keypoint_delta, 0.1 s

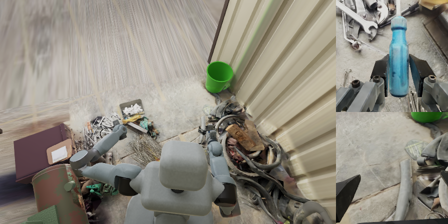R 340 1392 635, -1 57 82, 100 -2 3, 101. L -362 1504 618, -19 92 35, 88 0 48, 25. Camera 1625, 2 88 48, 100 -2 0

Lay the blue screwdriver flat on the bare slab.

L534498505485501490528501517
